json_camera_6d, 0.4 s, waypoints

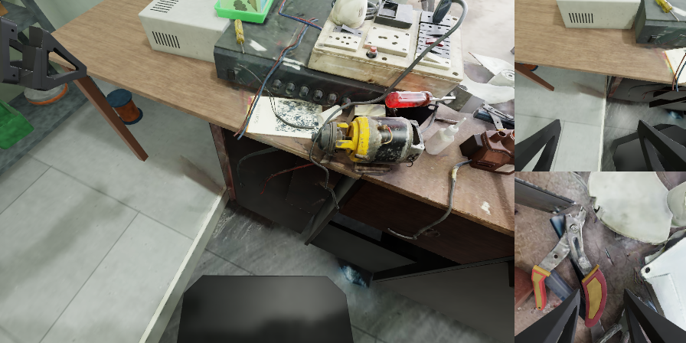R 594 -121 477, -8 23 97, 81 -55 20, 44. L -292 -155 329, 21 -19 96, 95 27 -16, 79. Base. Camera 410, 0 -49 -87
{"right": {"position": [0.594, -0.121, 0.477], "rotation": [-0.584, -0.800, 0.140, 0.808, -0.555, 0.198], "gripper": 0.044}, "left": {"position": [-0.292, -0.155, 0.329], "rotation": [0.224, -0.945, -0.240, 0.952, 0.265, -0.155], "gripper": 0.079}, "base": [0.000, 0.000, 0.000]}

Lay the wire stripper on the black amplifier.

{"right": {"position": [0.593, -0.118, 0.486], "rotation": [-0.581, -0.802, 0.140, 0.810, -0.553, 0.196], "gripper": 0.046}, "left": {"position": [-0.291, -0.155, 0.329], "rotation": [0.224, -0.945, -0.240, 0.952, 0.265, -0.156], "gripper": 0.080}, "base": [0.000, 0.000, 0.000]}
